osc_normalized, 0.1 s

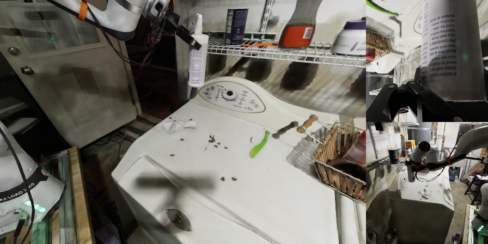R 715 -16 328, 63 -47 -62, 59 81 -1, 75. Camera 284 -527 444, 44 67 -60, 82 -57 -4

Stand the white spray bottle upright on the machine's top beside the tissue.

[-0.004, -0.002, -0.049, -0.002, 0.001, -0.008, 0.20]
